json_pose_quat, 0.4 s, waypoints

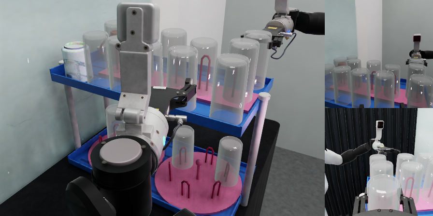R 313 -114 431, 9 100 0, 100 -9 0, 55. L 397 181 421, 34 -94 0, -94 -34 0, 71. Camera 165 589 631, 44 -75 -49, -86 -50 0
{"right": {"position": [0.313, -0.114, 0.431], "rotation": [0.478, -0.522, -0.475, -0.523], "gripper": 0.055}, "left": {"position": [0.397, 0.181, 0.421], "rotation": [0.406, 0.580, -0.407, 0.577], "gripper": 0.071}}

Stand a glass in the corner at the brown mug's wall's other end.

{"right": {"position": [0.313, -0.114, 0.420], "rotation": [0.478, -0.522, -0.474, -0.524], "gripper": 0.043}, "left": {"position": [0.397, 0.180, 0.421]}}
